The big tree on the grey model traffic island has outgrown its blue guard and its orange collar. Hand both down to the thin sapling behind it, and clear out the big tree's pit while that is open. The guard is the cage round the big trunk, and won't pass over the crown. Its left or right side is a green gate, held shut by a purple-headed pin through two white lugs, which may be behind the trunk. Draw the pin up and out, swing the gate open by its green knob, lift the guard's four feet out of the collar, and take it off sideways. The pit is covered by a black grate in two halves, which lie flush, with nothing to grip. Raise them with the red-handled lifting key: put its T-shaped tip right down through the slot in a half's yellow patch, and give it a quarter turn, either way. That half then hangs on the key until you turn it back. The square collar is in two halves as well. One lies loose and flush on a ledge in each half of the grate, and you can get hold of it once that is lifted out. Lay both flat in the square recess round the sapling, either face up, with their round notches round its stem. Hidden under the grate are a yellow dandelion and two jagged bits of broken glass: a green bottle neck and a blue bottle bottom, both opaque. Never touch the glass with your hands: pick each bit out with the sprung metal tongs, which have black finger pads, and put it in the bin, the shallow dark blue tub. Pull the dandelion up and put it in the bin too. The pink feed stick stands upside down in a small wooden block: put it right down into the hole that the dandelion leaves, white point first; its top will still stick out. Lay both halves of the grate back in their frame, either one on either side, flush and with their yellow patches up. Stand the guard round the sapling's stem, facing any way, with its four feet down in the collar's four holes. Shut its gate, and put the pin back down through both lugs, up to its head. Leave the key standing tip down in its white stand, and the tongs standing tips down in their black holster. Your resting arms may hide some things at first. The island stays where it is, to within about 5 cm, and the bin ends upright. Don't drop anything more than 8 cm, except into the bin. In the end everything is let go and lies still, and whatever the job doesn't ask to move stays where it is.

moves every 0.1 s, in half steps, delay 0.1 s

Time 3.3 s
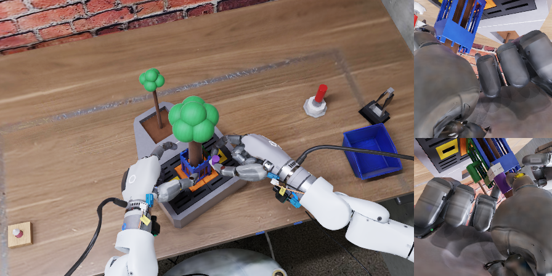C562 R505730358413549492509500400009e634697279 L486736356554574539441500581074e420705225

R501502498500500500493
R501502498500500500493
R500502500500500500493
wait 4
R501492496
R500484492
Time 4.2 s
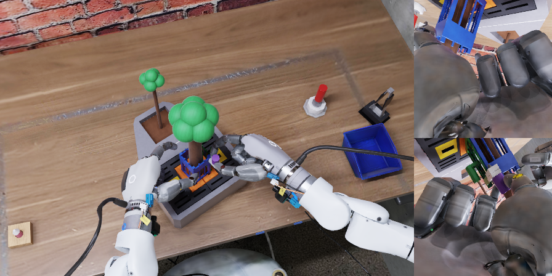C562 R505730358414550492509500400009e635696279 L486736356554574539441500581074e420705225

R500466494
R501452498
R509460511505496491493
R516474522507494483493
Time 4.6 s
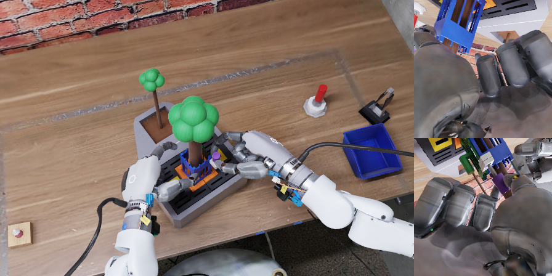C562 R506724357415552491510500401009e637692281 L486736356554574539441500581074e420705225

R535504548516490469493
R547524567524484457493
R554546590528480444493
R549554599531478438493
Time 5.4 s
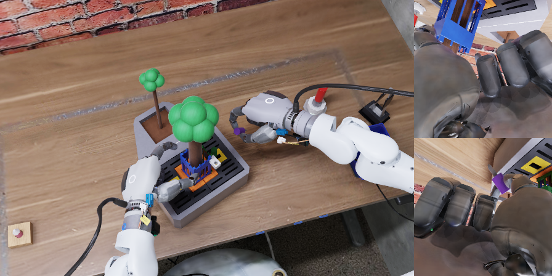C562 R522746387477597504544514411009e630686304 L486736356554574539441500581074e420705225

R519564602529478440493
R527566604529476438493
R534562602526478441493
R534560594523482446493
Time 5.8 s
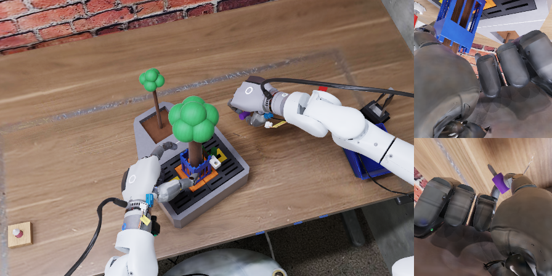C562 R527760407518595525563508423009e618690317 L486736356554574539441500581074e420705225

R526556566515488465493
R514556536508492480493
R509546513503498490493
R502532501
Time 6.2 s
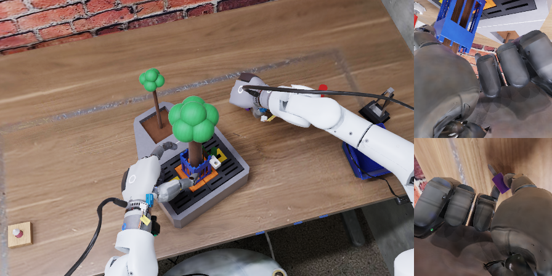C562 R531771416534588534568502427009e610691324 L486736356554574539441500581074e420705225

R500514500
R502504501
hold
hold
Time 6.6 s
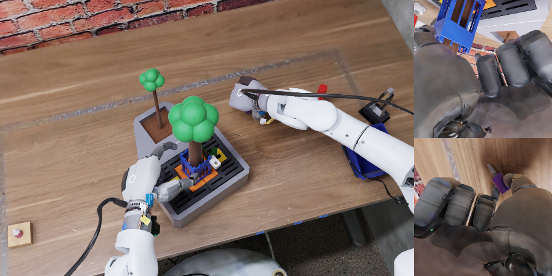C562 R531772416534588534568502427009e608691324 L486736356554574539441500581074e421706225

hold
L513506506500494500500
L526514512501488498500
L538520514499492498500
L535524517
L519514512
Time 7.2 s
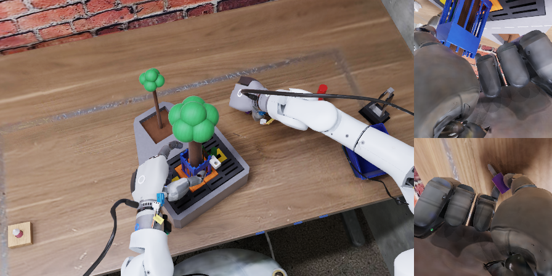C562 R531772416534588534568502427009e608691324 L491738359552574543437500578074e426711228

L507506504
L498504499
hold
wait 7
R500500500500500500526 L500500500501498498460
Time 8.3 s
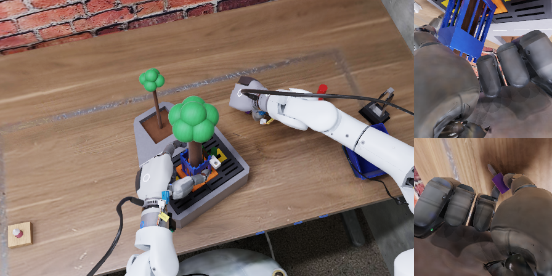C562 R531772416534588534568502427009e608691324 L492739360552574542437500578074e427712229

R500500500500500500526 L500500500501498498460
R500500500500500500518 L502500501500500500460
L502500501500500500460
L502500501500500500460
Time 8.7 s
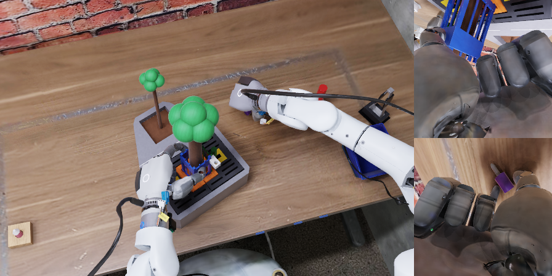C562 R531772416534588534568502427030e609691324 L492739360552574543436500577051e428712229

L502500501500500500460
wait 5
R500482500
R500464500
R496446480493500510500
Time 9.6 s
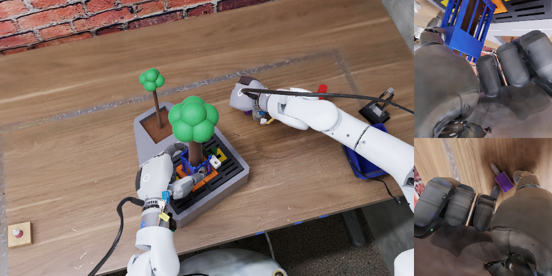C562 R532770416534588533568502427030e611690323 L492739360552574543436500577051e428712229

R490438457486500519500
R492436422474500530500
R490436395462500541500
R493434385459502546500
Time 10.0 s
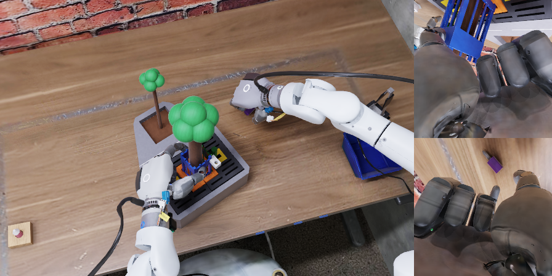C562 R529757401513598515567502426030e620685319 L492739360552574543436500577051e428712229

R494434383459502546500
R494438377457500545500
R494442375456502547500
R493452385462502543500
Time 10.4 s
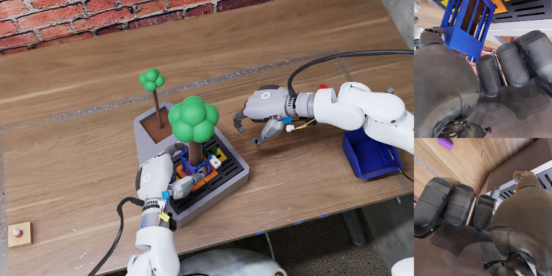C562 R526742377477596484564502423030e631678310 L492739360552574543436500577051e428712229

R492464389464500535500
R488484415474500523500e519502464
R487502442485500514500e509520471
R490504470493500508500
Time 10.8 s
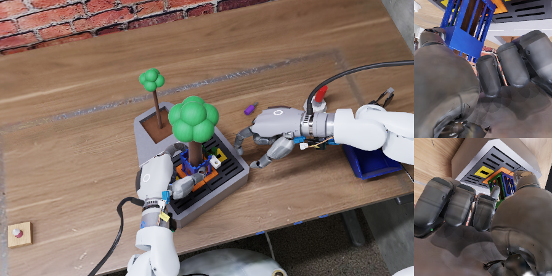C562 R525737362461586468563500423030e637674303 L492739360552574543436500577051e428712229

R495500488
hold
hold
hold
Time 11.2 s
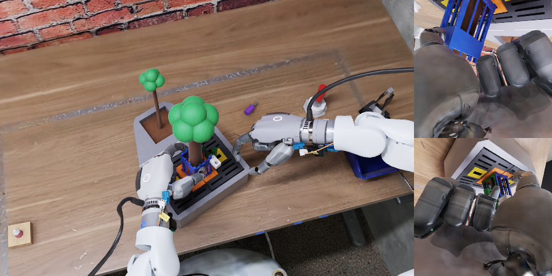C562 R524738359459585466563500423030e637676301 L492739360552574543436500577051e428712229

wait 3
R490508491500500500540
R479518485500500500540
R477522485498498499524
R478522489498498499507
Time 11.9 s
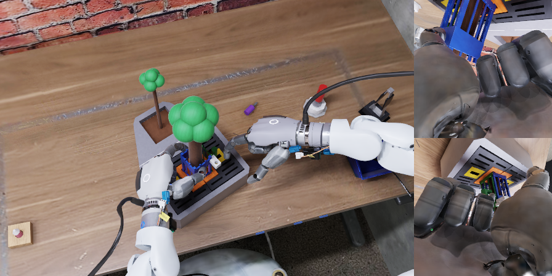C562 R521739357459585466564500423069e636678301 L492739360552574543436500577051e428712229

R491512510501496498500e483538501
R501506525e479538506
R505498537502496501500
R507500538502494501500
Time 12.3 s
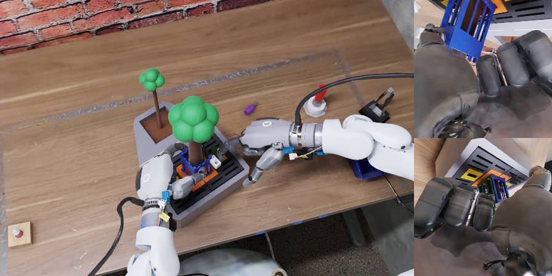C562 R519742359460585464567500425073e632685303 L492739360552574543436500577051e428712229

R507498538502492501500
R507500538501492498500
R503500537501492498500
R499498537500494500500
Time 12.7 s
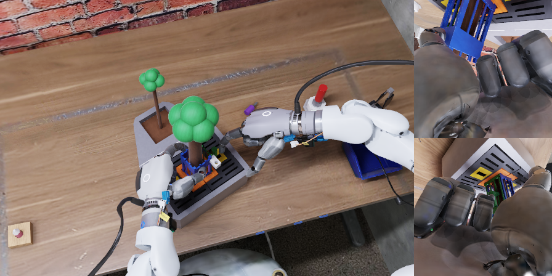C562 R520742365463585462571500430073e627689308 L492739360552574543436500577051e428712229

R498498535500494500500
R496498534500492500500
R491498535500492500500
R491498537500492500500
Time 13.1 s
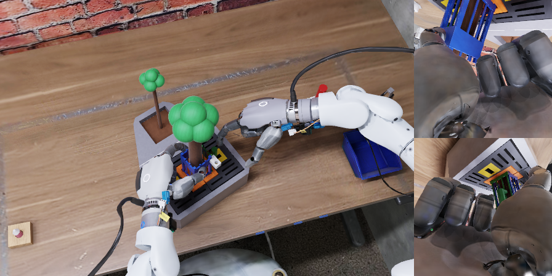C562 R519742371465585460575500434073e620691314 L492739360552574543436500577051e428712229

R490498533502492501500
R489498530502492501500
R494500519
R500500513
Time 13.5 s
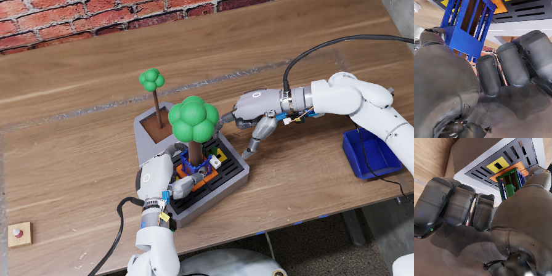C562 R517742375466585458578501438073e613692320 L492739360552574543436500577051e428712229

R503500505
hold
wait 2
R511490497506506495500
R522482496512510493500
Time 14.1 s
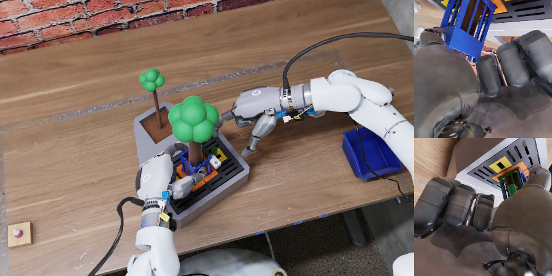C562 R517741376467586460577500437073e616690318 L492739360552574543436500577051e428712229

R523470472524514491500
R516462446529518488500
R500470418531518487500
R487488406532518485500
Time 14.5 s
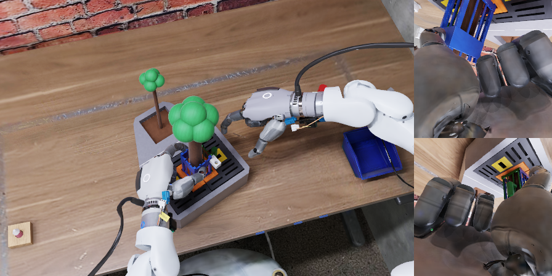C562 R522735372470593479569506428073e630683308 L492739360552574543436500577051e428712229

R483506418524512489500
R488514438517508493500e522502450
R497514470507506496500e506524466
R498504487
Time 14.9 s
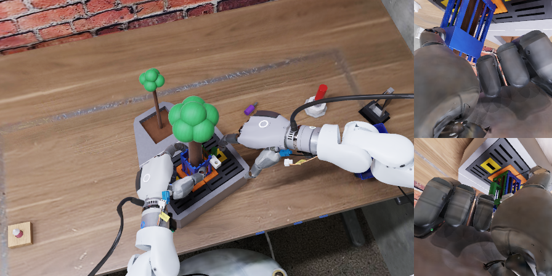C562 R519736359475597497563514424073e639675297 L492739360552574543436500577051e428712229

hold
hold
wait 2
R493512496
R485526493
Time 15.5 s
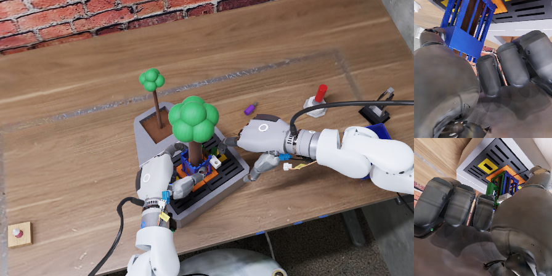C562 R519737359476597498562514423073e639679295 L492739360552574543436500577051e428712229

R480528490e481552492
R480524496e481550492
R488512507
R498506514
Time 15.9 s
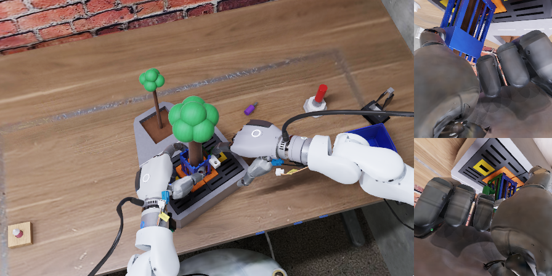C562 R516741359476597498563514423073e636685295 L492739360552574543436500577051e428712229

R506504523 L505500497
R509504526 L505500497
R509506532 L505500497
R507504533 L507500498
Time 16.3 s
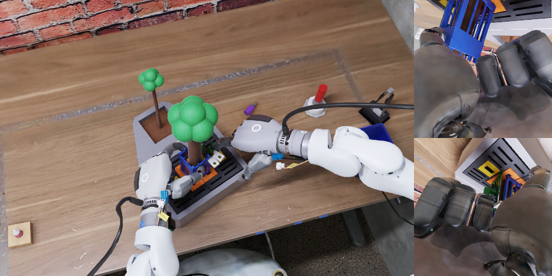C562 R517741364476597498562514423073e635686297 L491739360551574543436500577051e428712229

R501502530 L507500498
R498502529 L505500497
R494502527 L505500497
R490500526 L505500497
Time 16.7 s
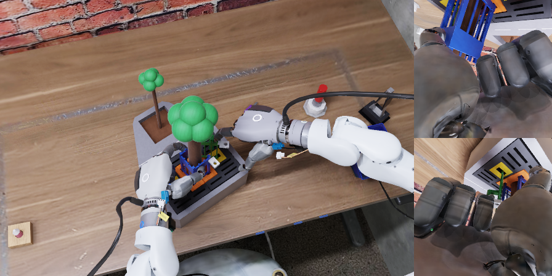C562 R517741369476597498562514423073e632688299 L492739360552574543436500577051e428712229

R486500525 L505500497
R483500522 L503500497
R490500514
R496500505
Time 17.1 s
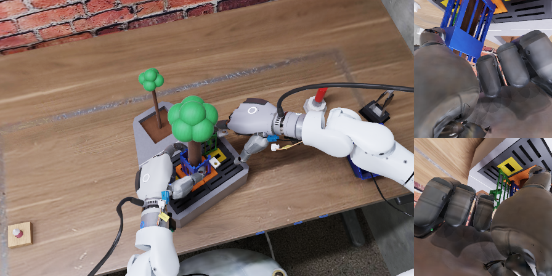C562 R514741373475597498562514423073e630690302 L492739360552574543436500577051e428712229

hold
hold
hold
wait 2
R507480504500498500466 L500490500
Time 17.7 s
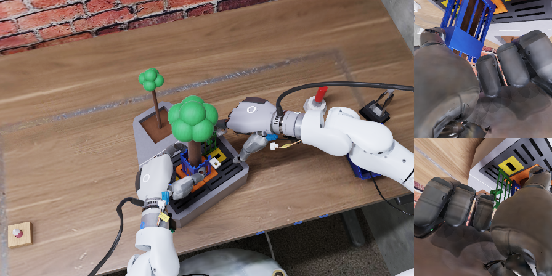C562 R514741373476597498562514423073e630690303 L492739360552574543436500577051e427712229

R514460510500498500466 L500480500
R535454523499508502487 L496470499
R549456530498516506500 L493466496
R587484537496534511500 L478474483
